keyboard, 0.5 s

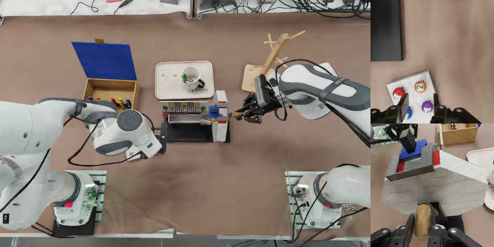R 209 841 325, -67 73 -12, 1 17 98, 23. L -175 949 217, 0 100 1, -2 1 -100, 38. Camera 1046, -1 95 32, 100 1 0

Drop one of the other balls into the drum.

R> x23 L> a1 f15
